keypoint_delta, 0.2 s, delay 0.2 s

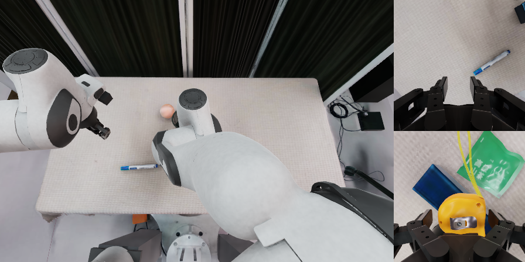R 2 780 260, 1 100 0, -70 1 -71, 85. L -295 626 235, -3 100 -2, 86 1 -51, 35. Camera 840, 2 93 36, 100 -2 0

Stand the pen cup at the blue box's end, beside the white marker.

R509443499502501502495499496 L570520535516499511499500496
